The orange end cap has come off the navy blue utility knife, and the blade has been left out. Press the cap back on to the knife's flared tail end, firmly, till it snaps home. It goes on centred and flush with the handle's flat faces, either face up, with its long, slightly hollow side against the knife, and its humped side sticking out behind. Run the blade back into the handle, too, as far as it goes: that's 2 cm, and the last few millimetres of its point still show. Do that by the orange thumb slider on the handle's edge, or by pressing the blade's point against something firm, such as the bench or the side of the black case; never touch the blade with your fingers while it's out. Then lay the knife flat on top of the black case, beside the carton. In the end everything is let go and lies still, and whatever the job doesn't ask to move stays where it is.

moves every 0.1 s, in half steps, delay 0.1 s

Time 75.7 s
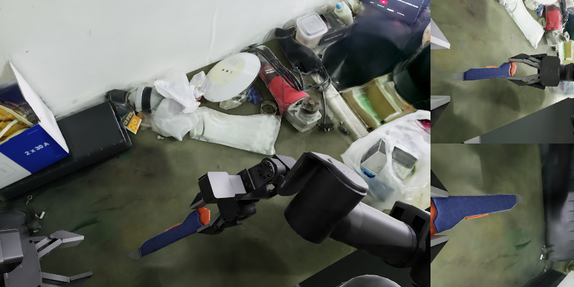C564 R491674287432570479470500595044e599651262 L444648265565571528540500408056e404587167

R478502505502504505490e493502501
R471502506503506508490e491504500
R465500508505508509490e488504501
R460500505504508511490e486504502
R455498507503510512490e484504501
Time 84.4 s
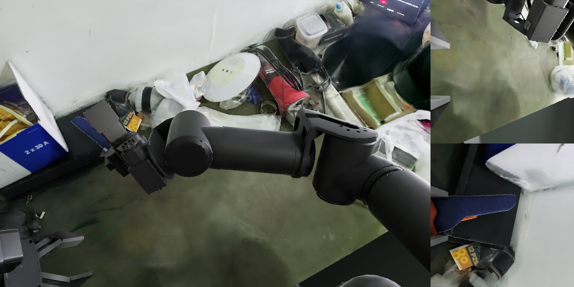C564 R441674331450571550571500570044e552627298 L444648265565571528540500408056e404587167

R486500520500494500490
R488502516500494500490
R490500517
R491500514501496498490e492478512
R490500511500494500490e491476514
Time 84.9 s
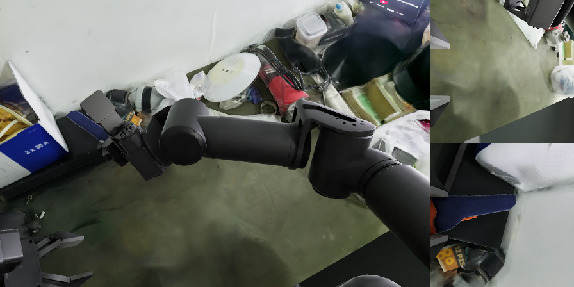C564 R438675335448571547567500574044e550623300 L444648265565571528540500408056e404587167

R492496516
R497500516500498500490
R496500509
R495500506
R493500506501496498490
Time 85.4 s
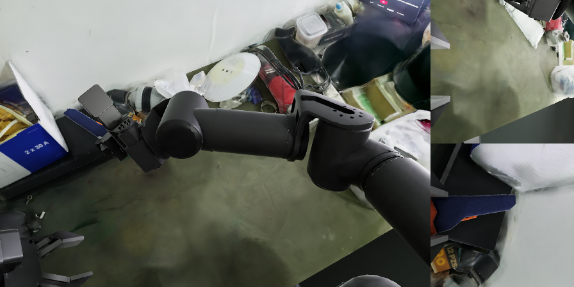C564 R437674338447571546566500575044e548620301 L444648265565571528540500408056e404587167

R495500506
R494498508
R495500506
R496500505500498500490e498484508
R496500505e500484509
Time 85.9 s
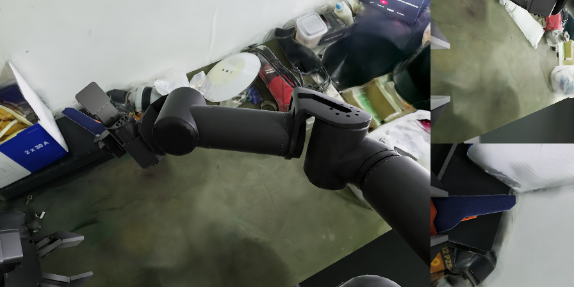C564 R435675339446571545564500577044e547618302 L444648265565571528540500408056e404587167

R498500510502498501490
R498500508
R497500505
R497498507500498500490
R496498505
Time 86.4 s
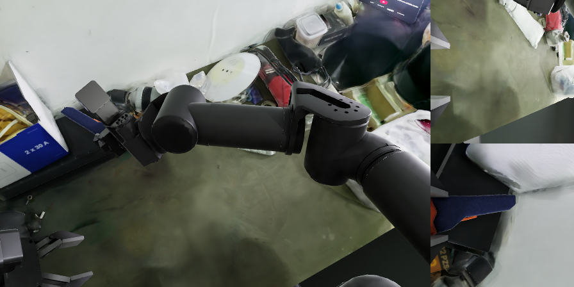C564 R435675340445571545563500578044e546617302 L444648265565571528540500408056e404587167

R497498505
R498500504
R496500503500498500490
R496500505e497486505
R496500503e497486505
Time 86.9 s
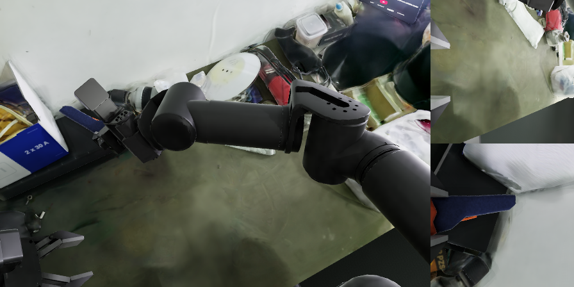C564 R434675341445571544562500578044e545616303 L444648265565571528540500408056e404587167

R497498505
hold
hold
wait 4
R500510500
R500522500
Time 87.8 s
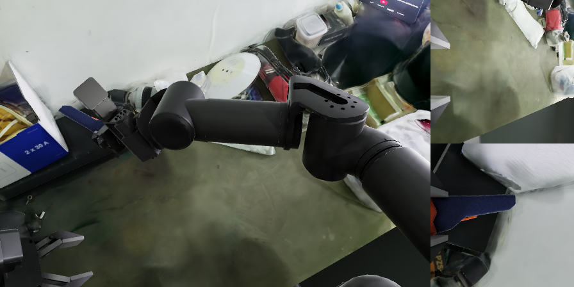C564 R434675342445571544562500578044e545614303 L444648265565571528540500408056e404587167

R503528499
R504528497
R504520497
R502516496
R501510498500498500521
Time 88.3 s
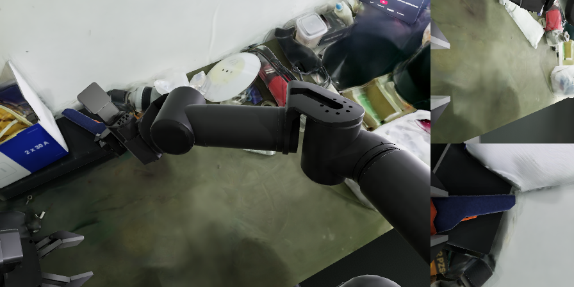C564 R434679342445571544562500578044e544616302 L444648265565571528540500408056e404587167

R501506498500498500521
R503504499500500500518
R504504500501500498505
R504504500
R503504499
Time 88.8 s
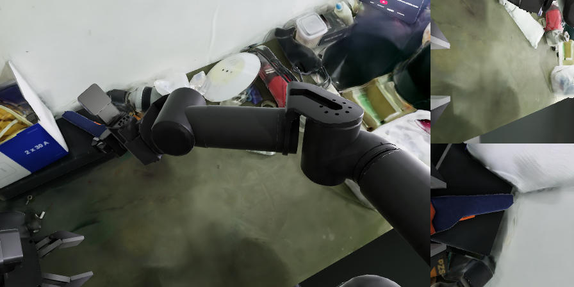C564 R434679342444570544561500579063e545616302 L444648265565571528540500408056e404587167

hold
R510480494
R518456486
R532432475
R543420465
R540434466
R532450471
